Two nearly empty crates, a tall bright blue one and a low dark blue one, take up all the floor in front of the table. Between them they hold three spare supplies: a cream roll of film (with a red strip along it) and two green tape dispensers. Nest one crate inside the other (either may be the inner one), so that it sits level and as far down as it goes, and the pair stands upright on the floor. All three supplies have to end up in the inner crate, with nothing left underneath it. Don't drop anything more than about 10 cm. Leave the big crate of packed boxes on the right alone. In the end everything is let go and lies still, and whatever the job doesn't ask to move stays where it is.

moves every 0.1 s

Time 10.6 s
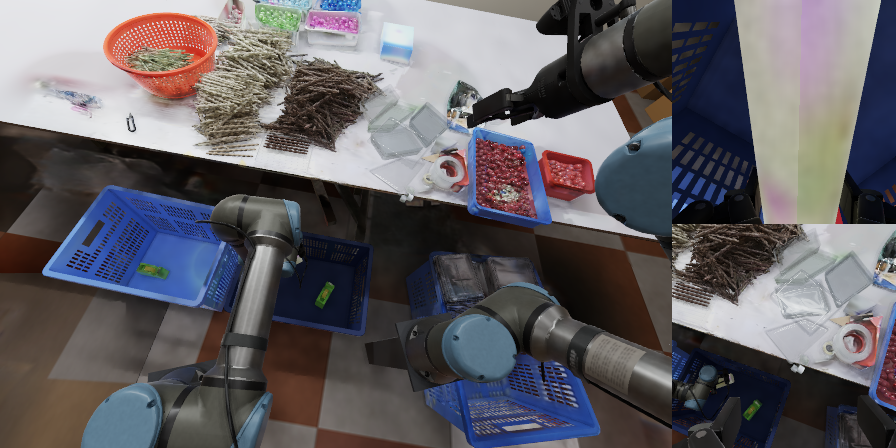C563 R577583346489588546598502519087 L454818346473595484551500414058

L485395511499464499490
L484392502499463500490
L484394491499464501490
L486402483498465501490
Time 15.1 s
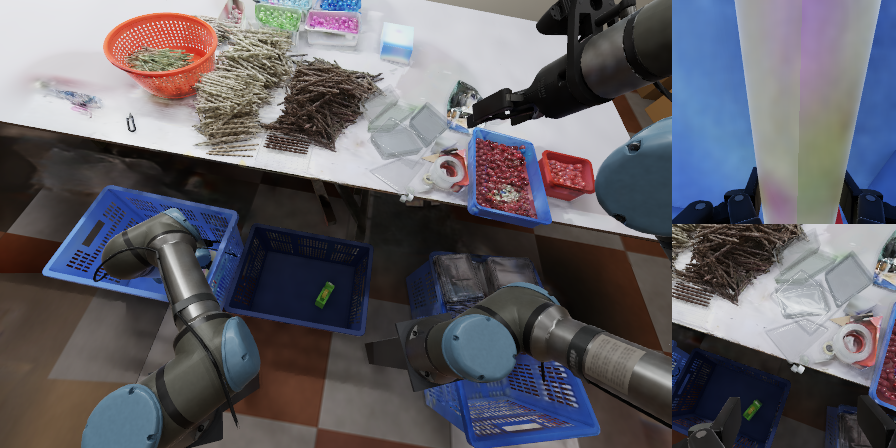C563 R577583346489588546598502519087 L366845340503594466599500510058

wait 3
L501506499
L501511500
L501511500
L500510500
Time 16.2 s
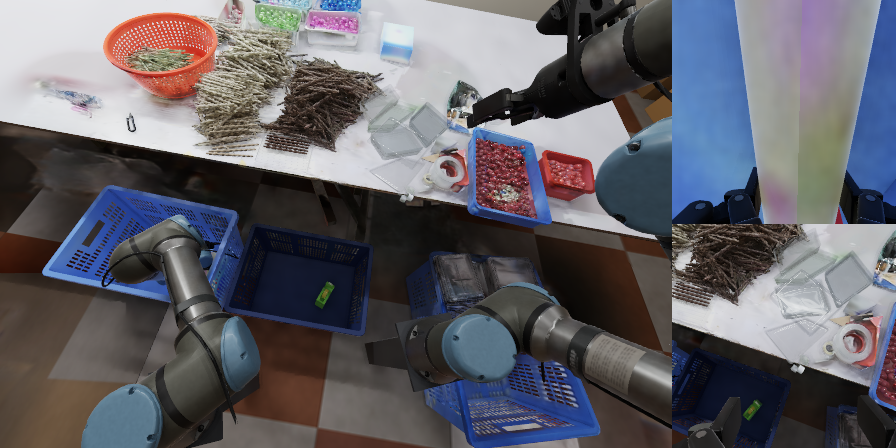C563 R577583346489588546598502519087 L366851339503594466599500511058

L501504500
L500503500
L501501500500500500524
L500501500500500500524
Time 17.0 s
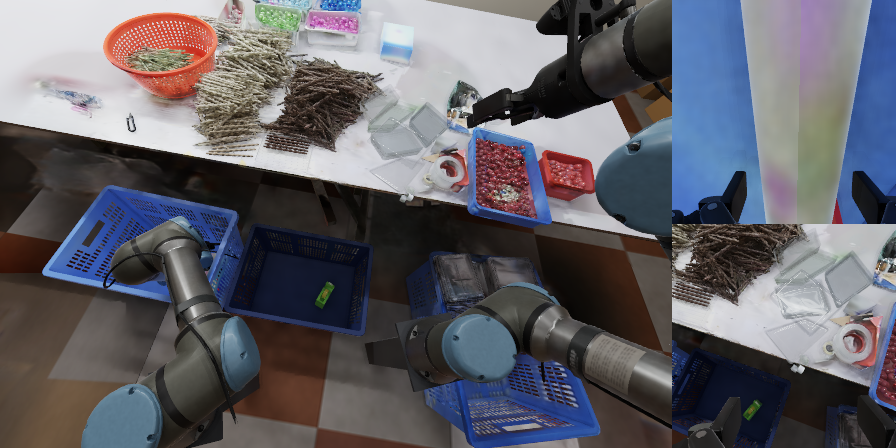C563 R577583346489588546598502519087 L366852339503594466599500511082

L500488501
L499485502
L499482502
L499483502
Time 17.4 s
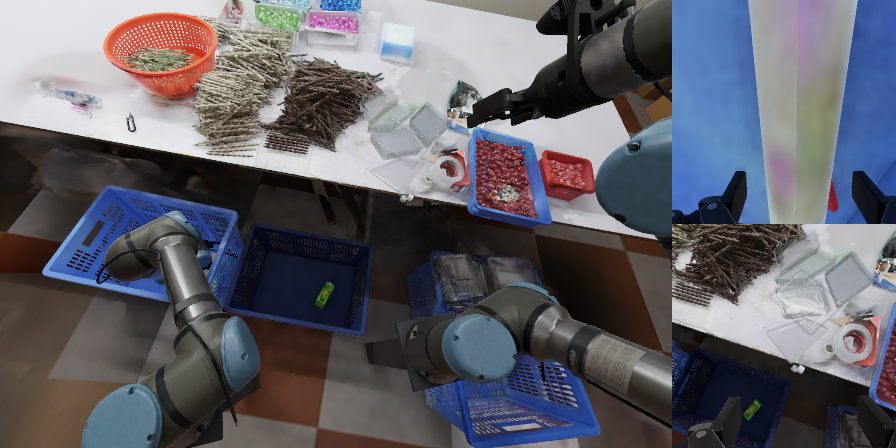C563 R577583346489588546598502519087 L366846339503594466599500511082

L500488501
L500495501
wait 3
L499495502
L498481506500501500500
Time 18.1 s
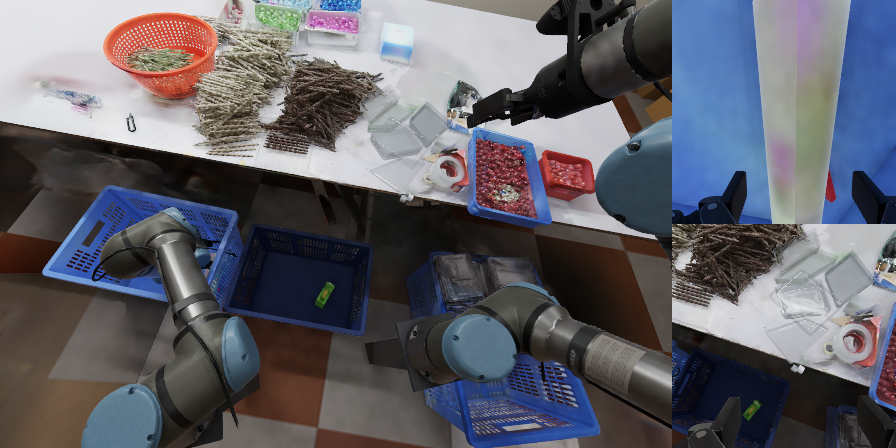C563 R577583346489588546598502519087 L366844339503594466599500511082

L497460511500503500500
L497438516500504500500
L499419517500505500500
L503404514500505500500
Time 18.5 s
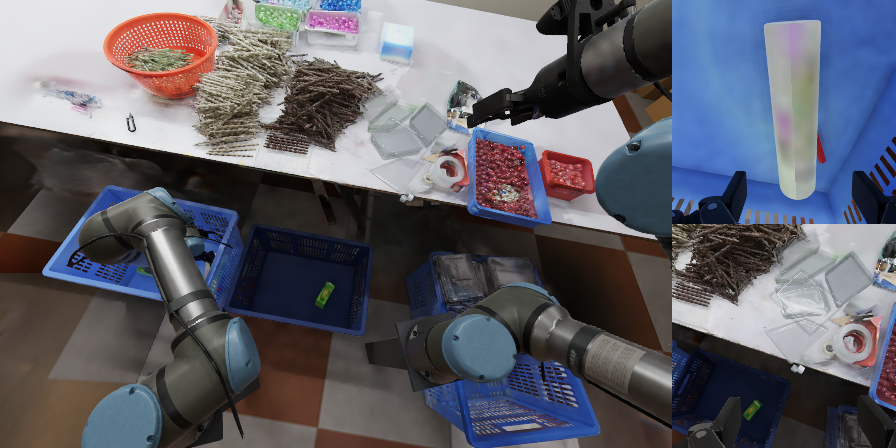C563 R577583346489588546598502519087 L365825344502594466600500507082

L509393507499506500500
L515387499500506500500
L522385490500507500500
L528388481500507500500
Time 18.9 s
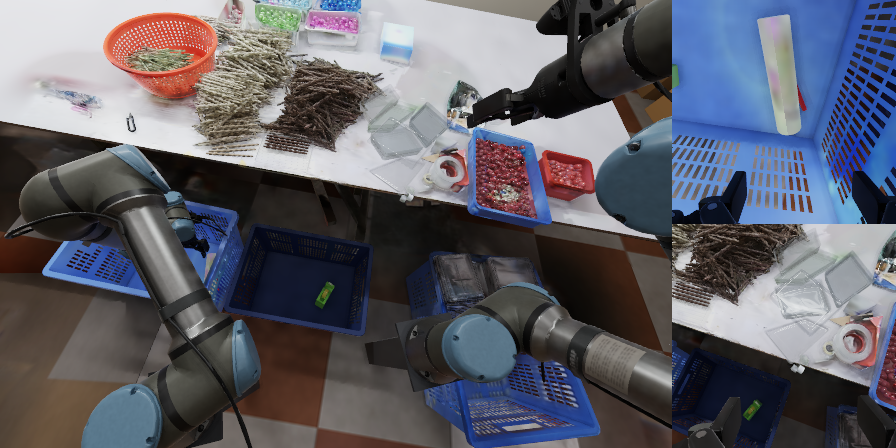C563 R577583346489588546598502519087 L370786344500594465600500500082

L531395474500507501500
L533406467500506501500
L532421464500505501500
L529436466500504500500
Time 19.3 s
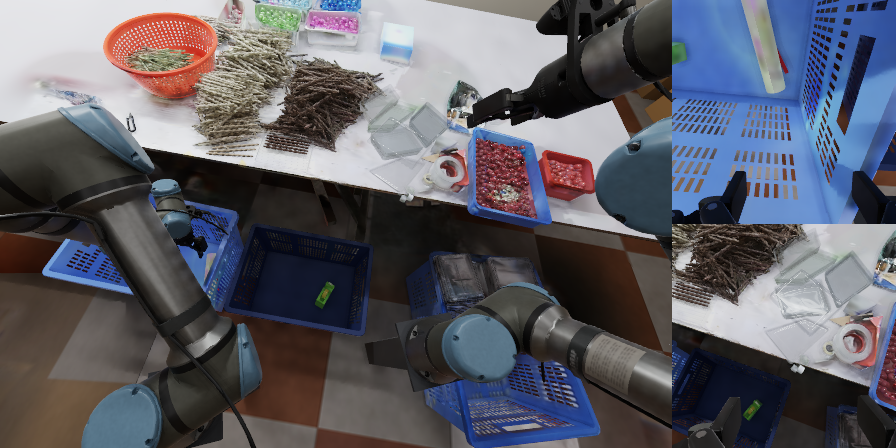C563 R577583346489588546598502519087 L382751333496594465600501492082

L523453472500503500500
L515471481
L507488492
L502497498
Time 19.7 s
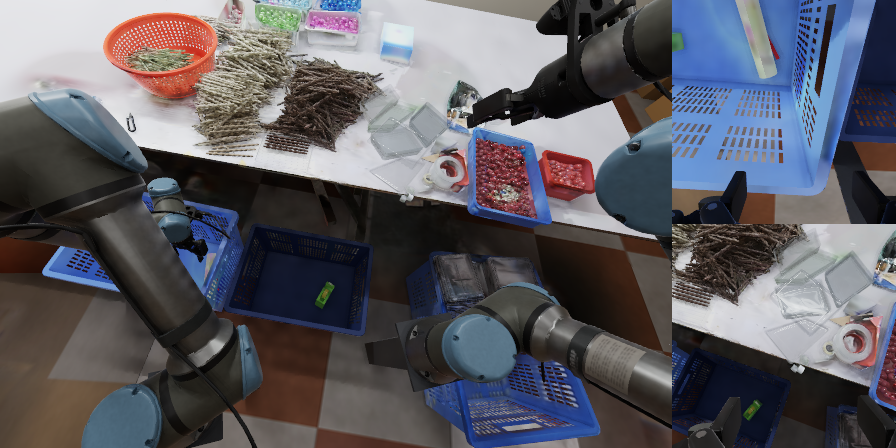C563 R577583346489588546598502519087 L388738325495594465599501489082

hold
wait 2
L506503504
L524512515500502499500
L552526529500503499500
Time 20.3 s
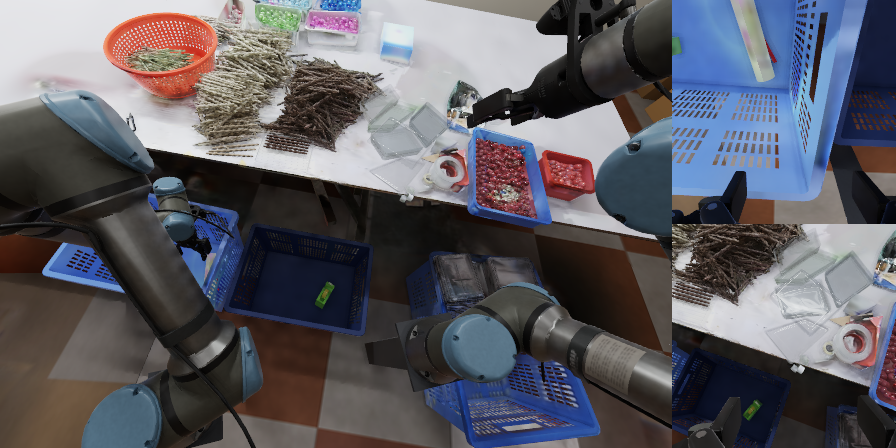C563 R577583346489588546598502519087 L393740328495594466599501488082

L582539538500505498500
L607550538499505499500
L627558530499505498500
L642564515498505499500
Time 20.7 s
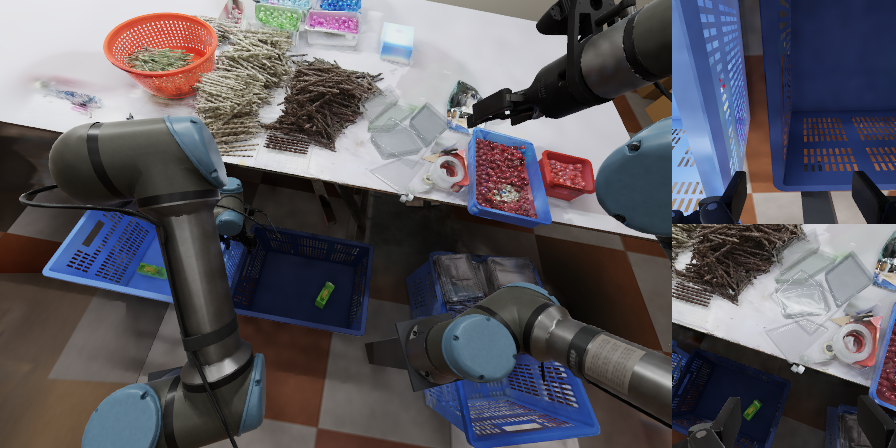C563 R577583346489588546598502519087 L431758341495594465598499482082

L594542503498504499500
L595543490497504500500
L600546478497504500500
L590541480498503500500
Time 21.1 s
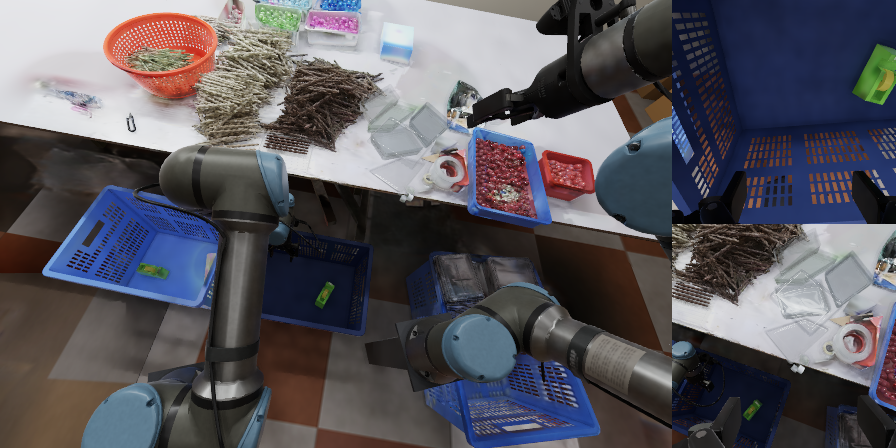C563 R577583346489588546598502519087 L469775338493593463597498477082

L577536472497503501500
L571535467497503501500
L583541459497504501500
L549526470
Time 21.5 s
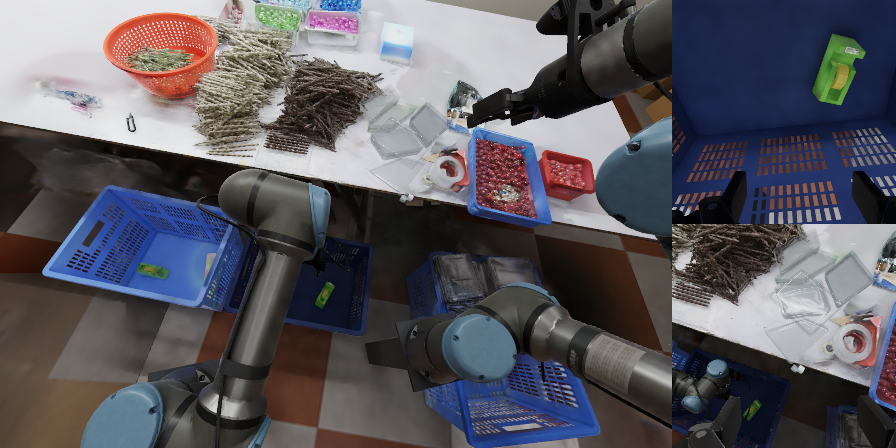C563 R577583346489588546598502519087 L495787327491591461596498473082

L521512485
L505504495
hold
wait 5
L504511501500502500500
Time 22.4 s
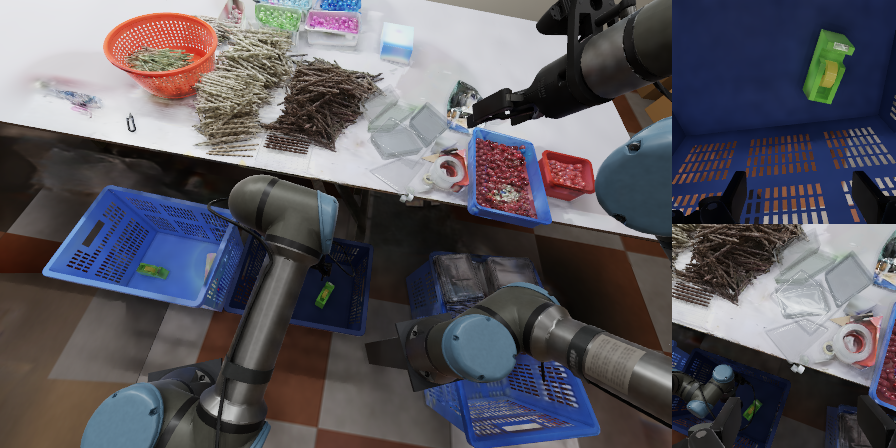C563 R577583346489588546598502519087 L499789325490591460596498473082

L516537502501505500500
L529572501503510500500
L538598493505513500500
L537606484505515499500
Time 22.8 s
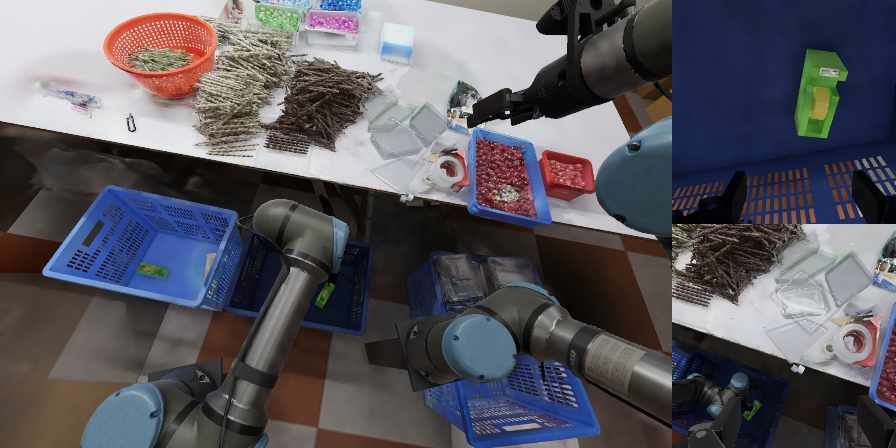C563 R577583346489588546598502519087 L507810325487593464593499463082

L530593477504513499500
L518565480502509499500
L507530489501504500500
L501508498
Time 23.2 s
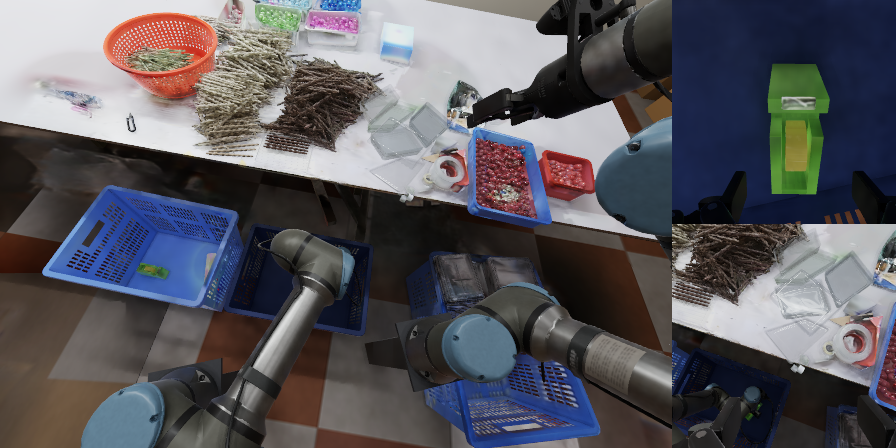C563 R577583346489588546598502519087 L515836318484594469588500452082

hold
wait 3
L500505500500500500491
L500510500500500500491
L500514500500500500492
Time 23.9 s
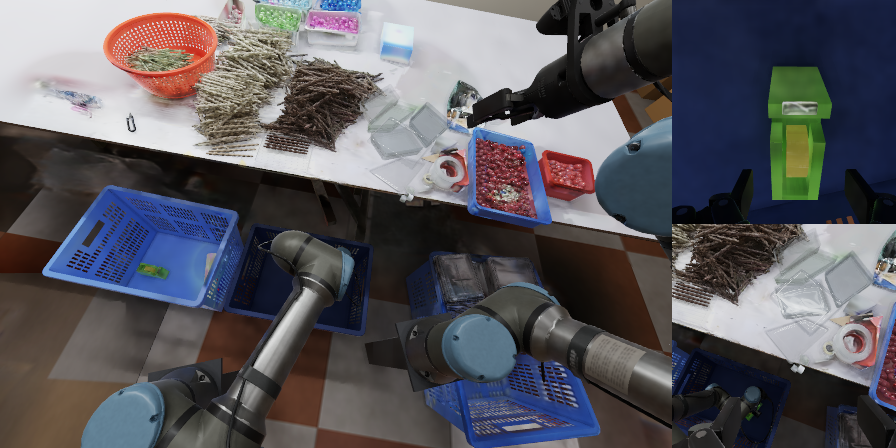C563 R577583346489588546598502519087 L515838319484594470588500452073

L500515499
L500515499
L499515499
L499515499
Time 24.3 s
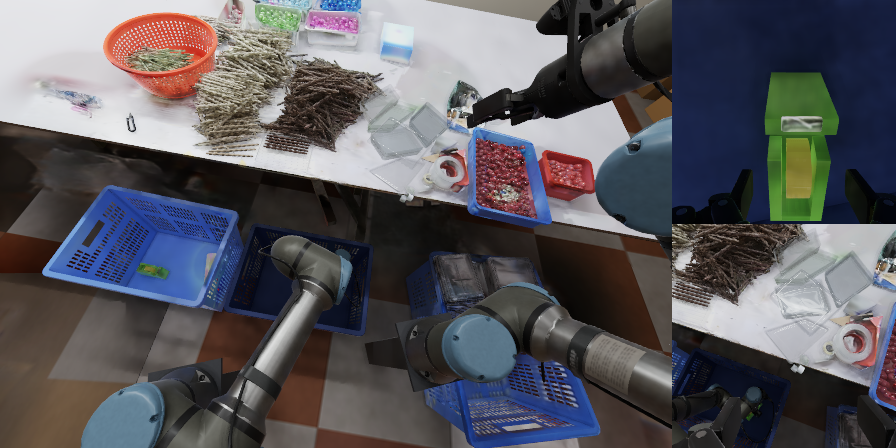C563 R577583346489588546598502519087 L515843319484594470588500452073

L499515499
L499515499
L499514499
L499510500
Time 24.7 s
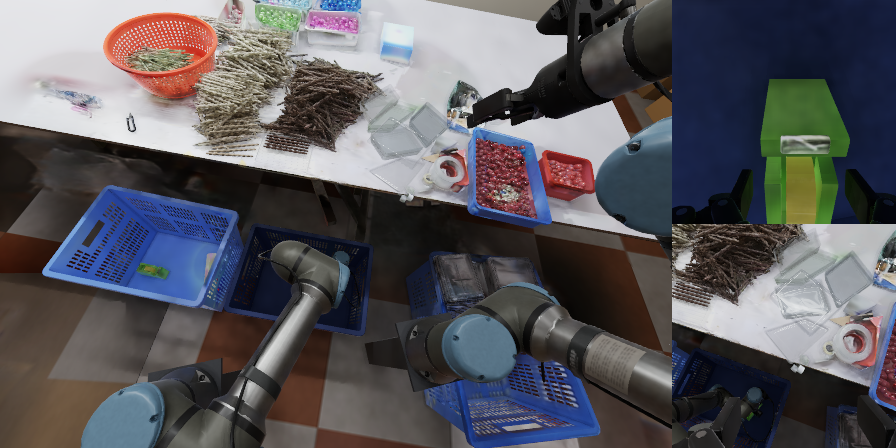C563 R577583346489588546598502519087 L515848318484594470588500452073

L499508500
L499508499
L499508499
L499505500
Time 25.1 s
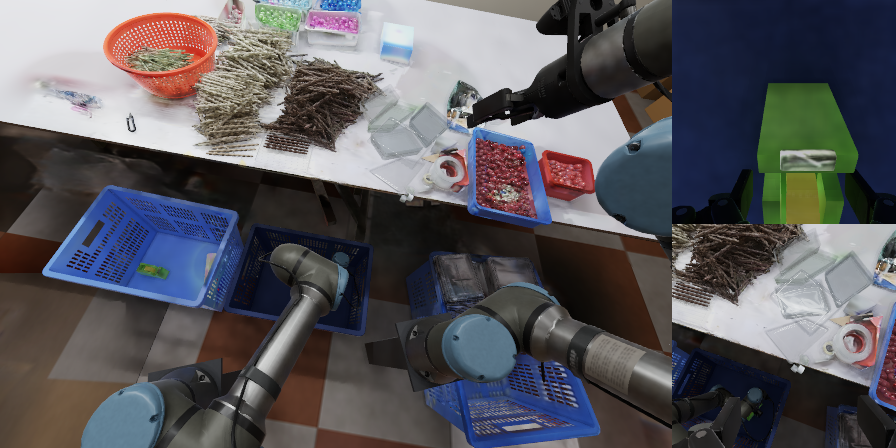C563 R577583346489588546598502519087 L515851318484594470588500452073

hold
L499499500
L499498500500501500460
L499497500500501500460
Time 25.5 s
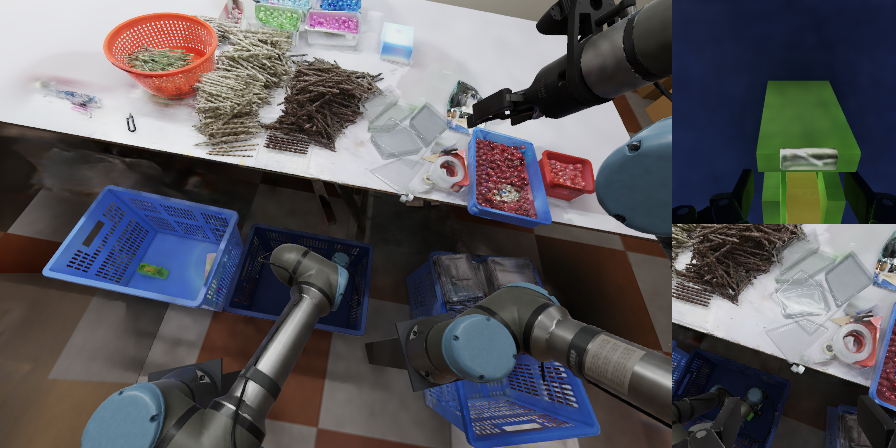C563 R577583346489588546598502519087 L515851318483594470588500452064

L501494502501501500460
L501493501500500500460
L501489501500500500460
L501487502500499500460
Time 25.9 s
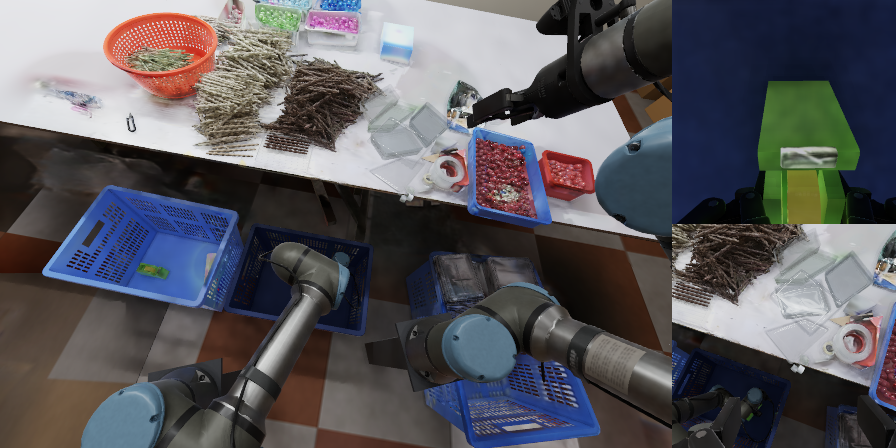C563 R577583346489588546598502519087 L515849318483594470587500451047

L500483502500500500460
L501483503
L501488503
L501494503
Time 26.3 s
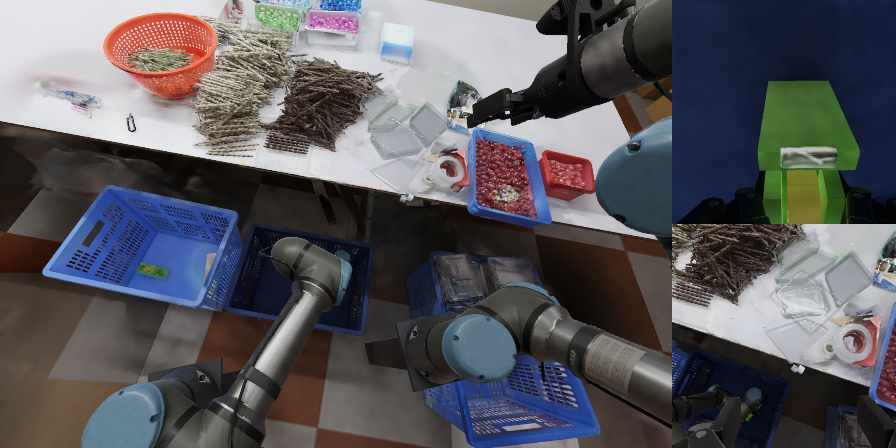C563 R577583346489588546598502519087 L515844318483594469587500451047

L500499502
L500499502
L500499502
L500499502
L500499502
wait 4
L498496501500499500490
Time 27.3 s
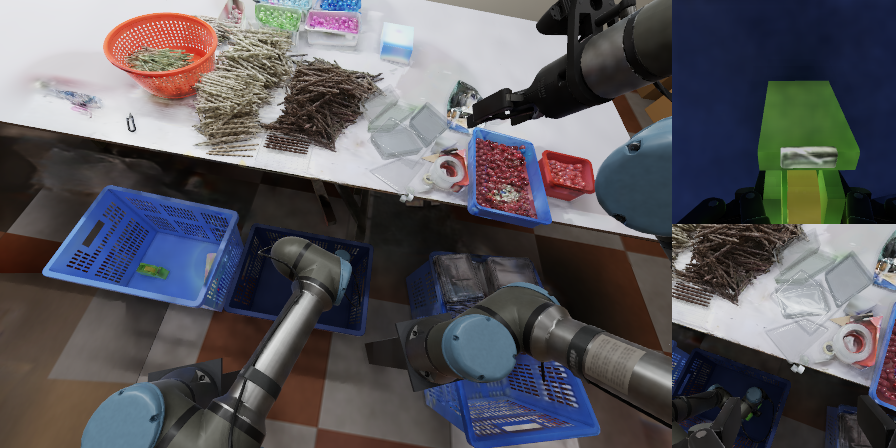C563 R577583346489588546598502519087 L515844318483594470587500451047

L492486506500496500490
L483472512500492500490
L473457518500489500490
L464444519500486500490
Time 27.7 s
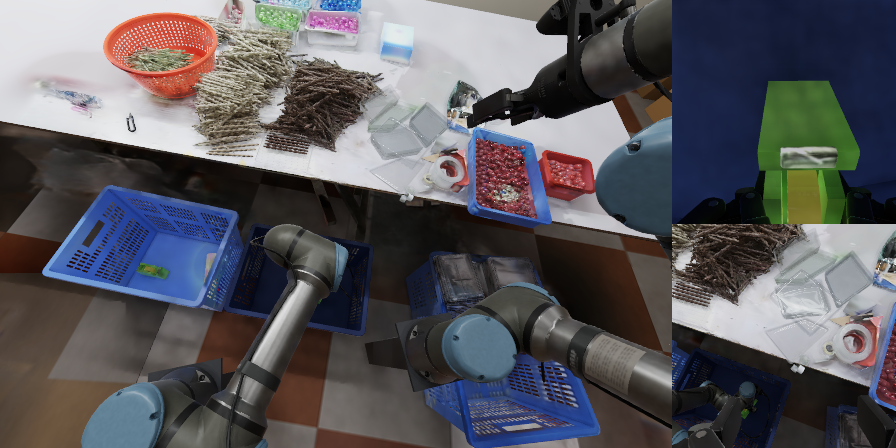C563 R577583346489588546598502519087 L508833323486594468592500460047

L456434517500484500490
L450426511499482500490
L447421505499481500490
L445419498499481500490
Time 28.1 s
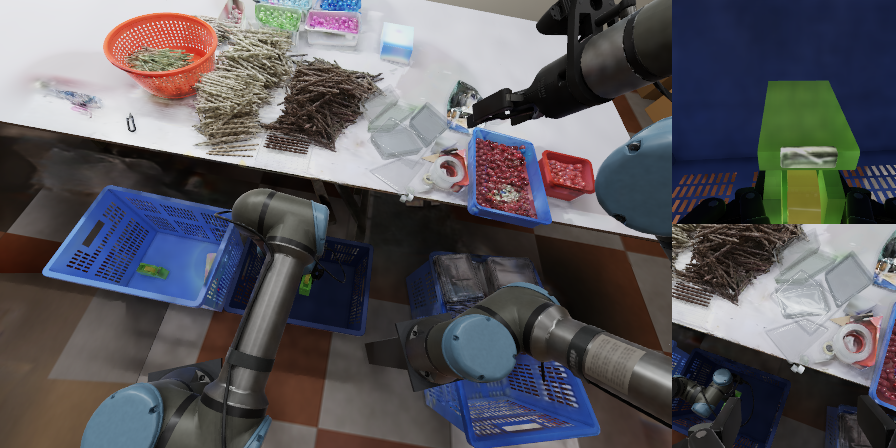C563 R577583346489588546598502519087 L490806326493593465598500481047

L447422489499482500490
L451427482499483500490
L458435478499484500490
L466445477500486500490
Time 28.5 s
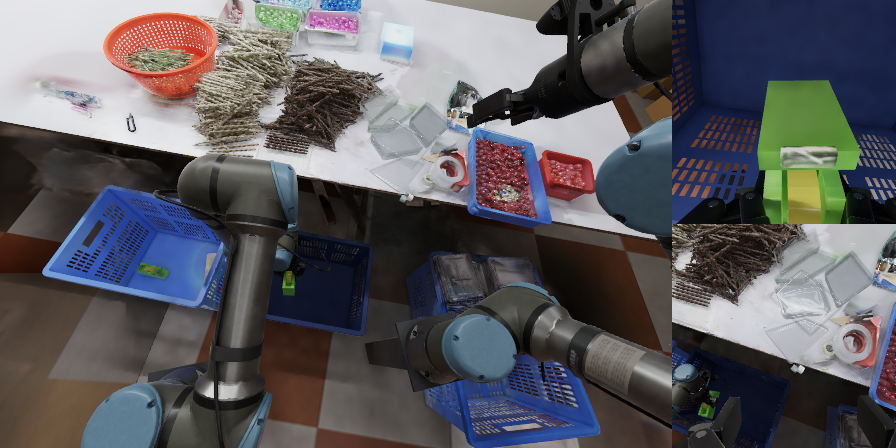C563 R577583346489588546598502519087 L473780320501593463600500502047

L476458480500490500490
L486475487500494500490
L494490494
L499498499
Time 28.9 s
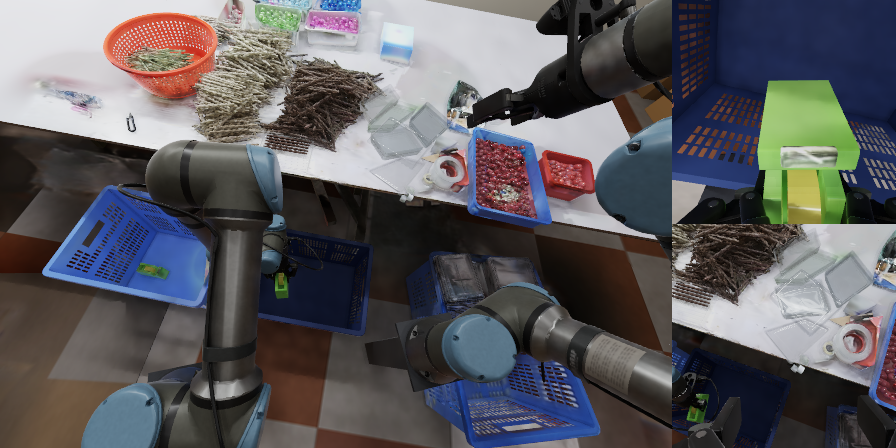C563 R577583346489588546598502519087 L468772315503593463600500509047

hold
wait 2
L492496505
L467485518
L430469533501500500490
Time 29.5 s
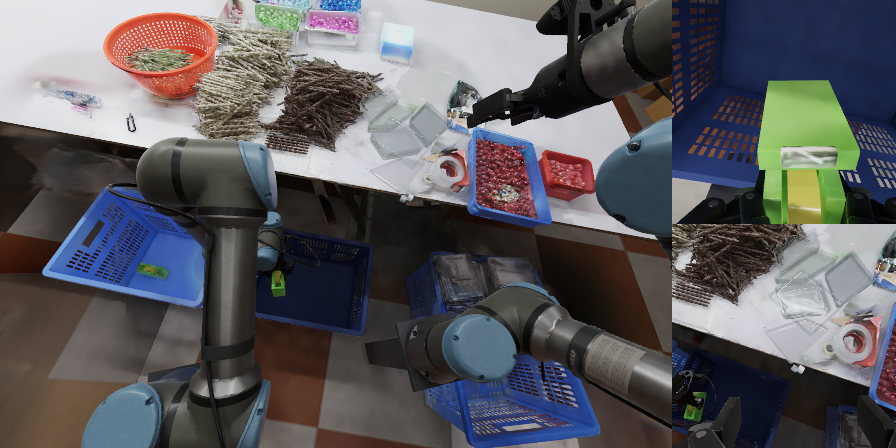C563 R577583346489588546598502519087 L464770317504593463600500509047

L393453540502500500490
L367442533
L409460517
L404458504
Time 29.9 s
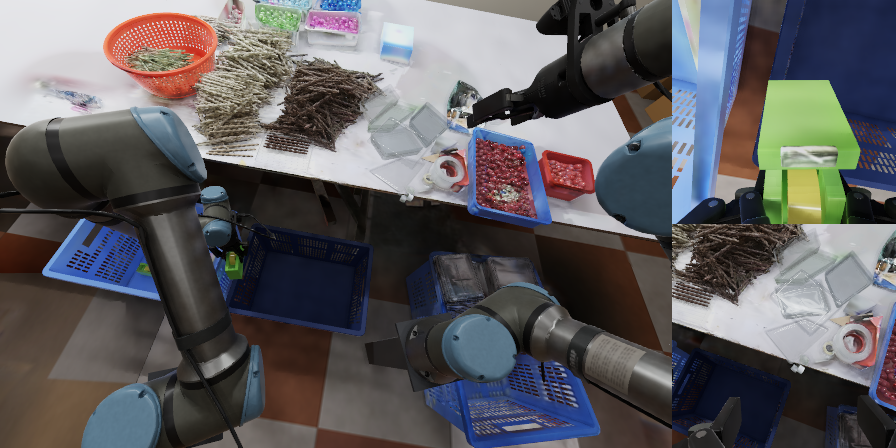C563 R577583346489588546598502519087 L423752329504594465600500509047

L398454490499500501490
L406458491
L423463483
L435468479498500500490
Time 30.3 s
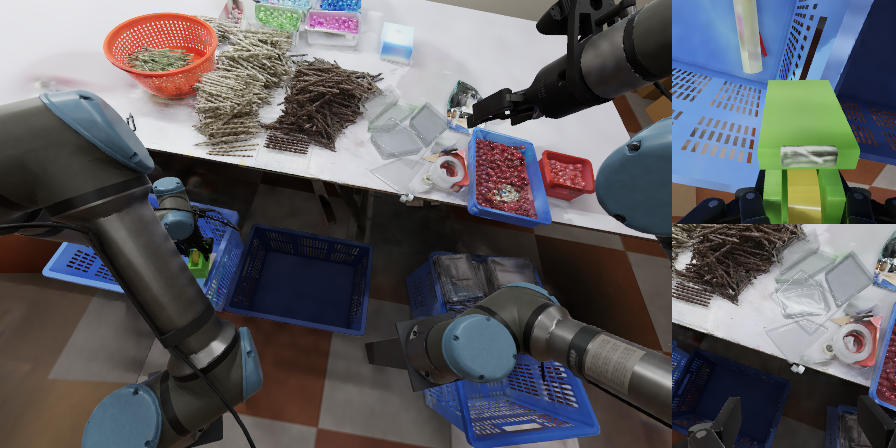C563 R577583346489588546598502519087 L391737325503593464600501510047

L433467476
L471486488
L493497497
hold
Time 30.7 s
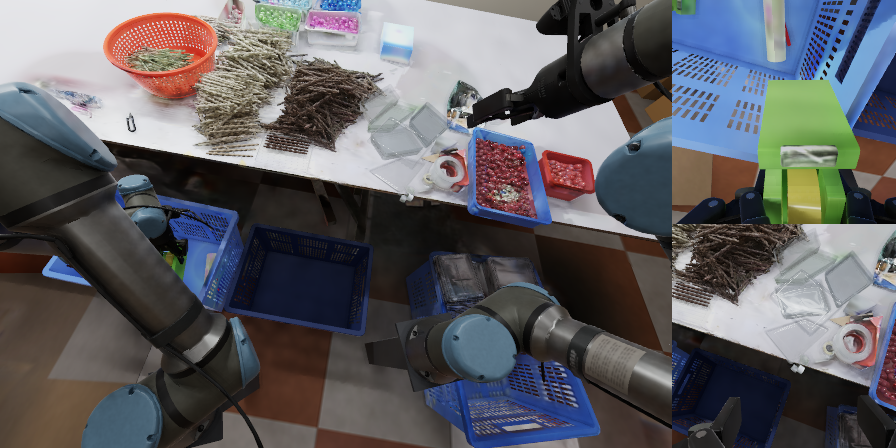C563 R577583346489588546598502519087 L379731320503593463600501510047

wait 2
L498503502
L492509508
L483519517
L474530526
L466541532
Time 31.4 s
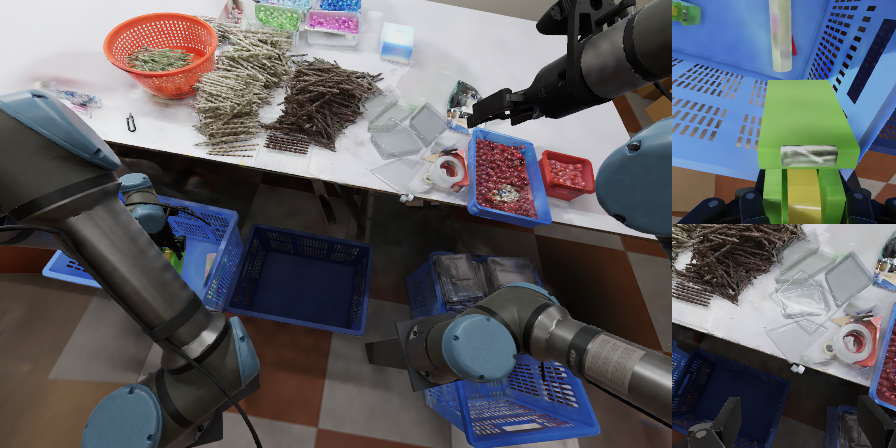C563 R577583346489588546598502519087 L372738327503593463600501510047

L461551536501500499490
L457561537
L455571537
L455580535
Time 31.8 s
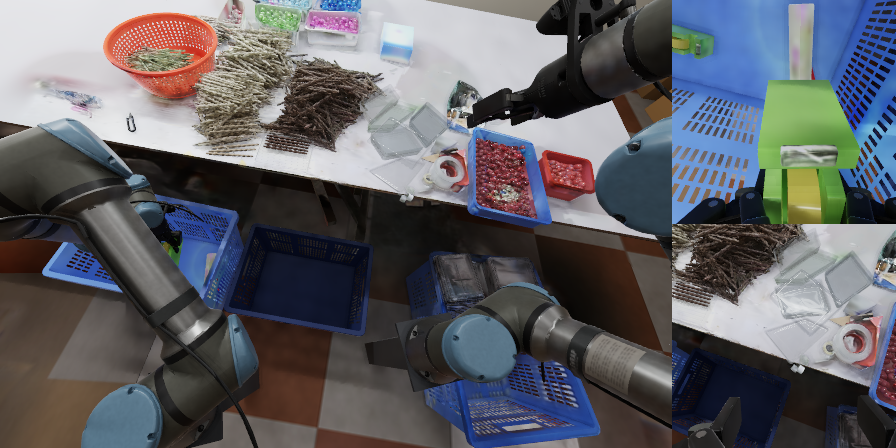C563 R577583346489588546598502519087 L357761341503593464600500510047

L458586530
L461591524
L466594516501500500490
L471594509
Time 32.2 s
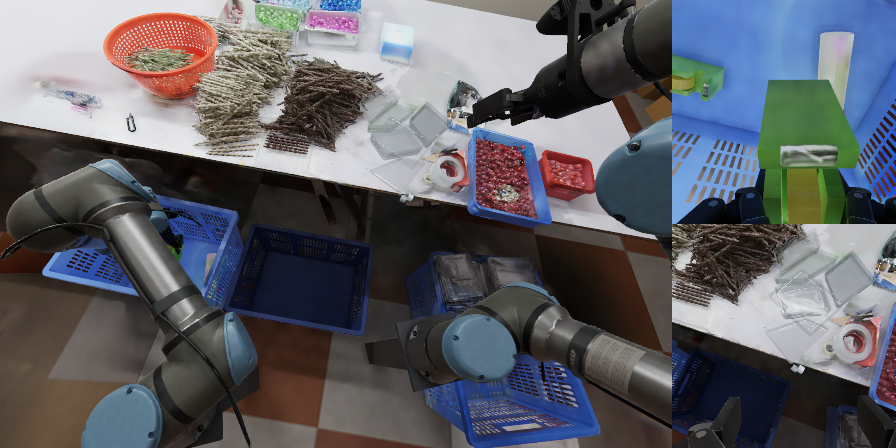C563 R577583346489588546598502519087 L343793350503594465600500510047

L477591503
L482586498
L488580492
L493571489
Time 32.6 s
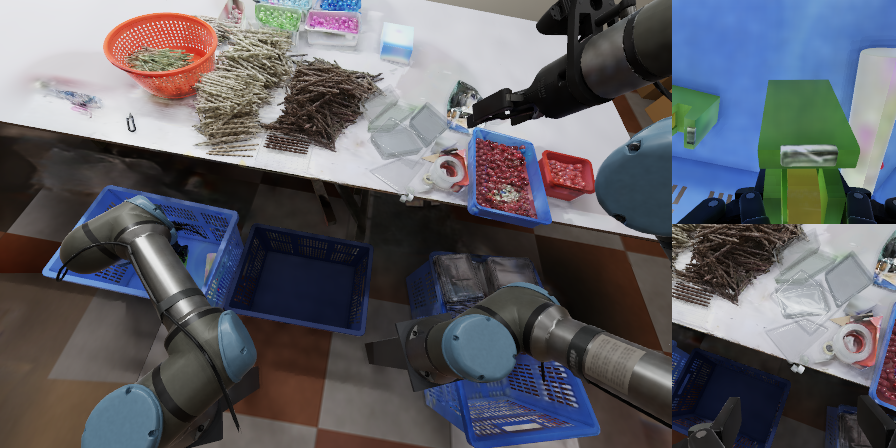C563 R577583346489588546598502519087 L336823349503594465600500510047

L498561487
L500549487
L501537489
L501522492
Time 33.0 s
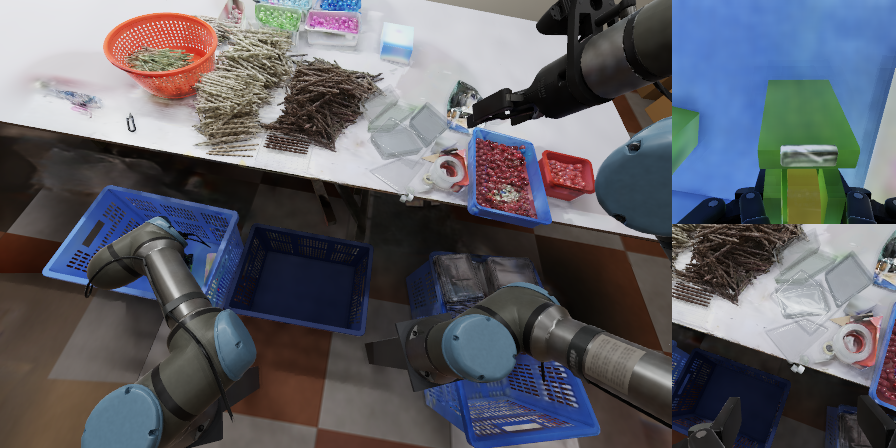C563 R577583346489588546598502519087 L336839346503594465600500510047

L501510495
L500503498
hold
hold
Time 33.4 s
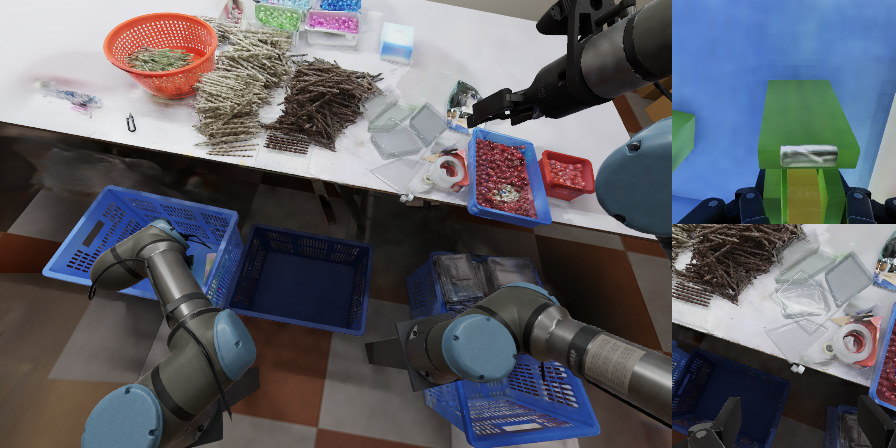C563 R577583346489588546598502519087 L336841345503594465600500510047

hold
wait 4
L500505499
L500510500
L500510500
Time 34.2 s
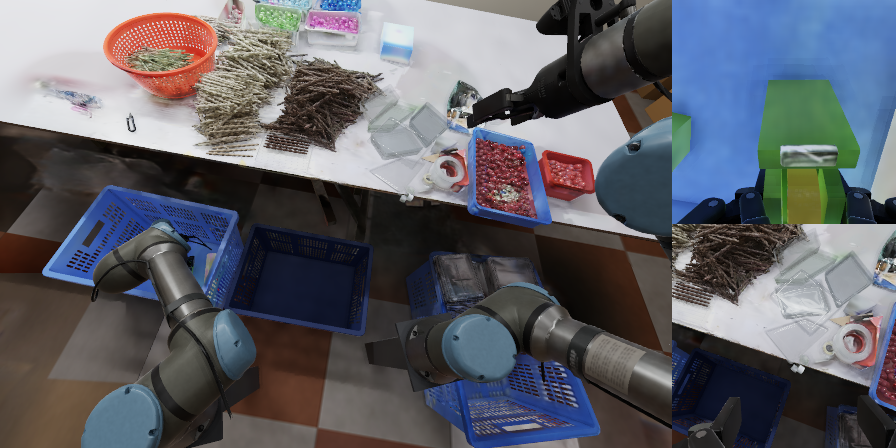C563 R577583346489588546598502519087 L336844345503594465600500510047

L500510500
L500510500
L500508501
L500506500
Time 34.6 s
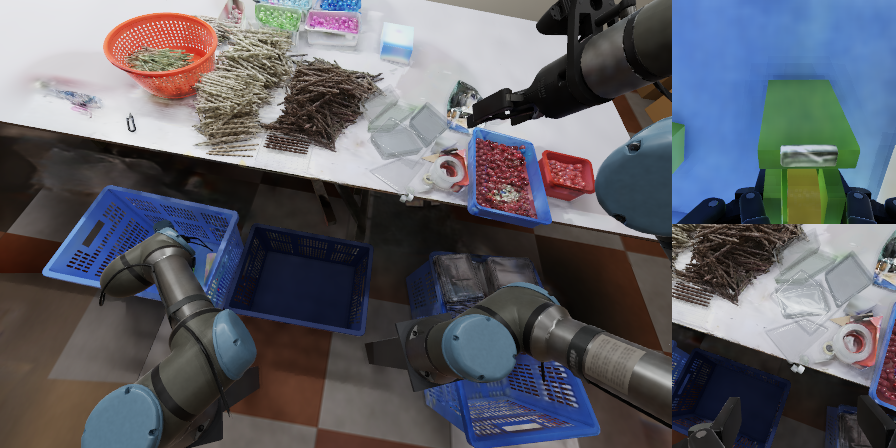C563 R577583346489588546598502519087 L336847345503594465600500510047

L500504500
L500504500
L500502501
L500500500501500500525
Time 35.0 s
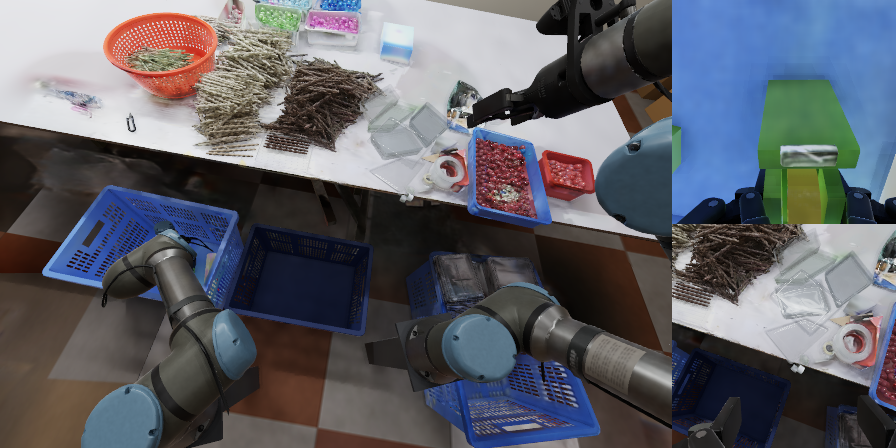C563 R577583346489588546598502519087 L336848344503594465600500510047

L500500501501500500525
L500499500501500500525
L498498503500500500518
L501497500500500500506
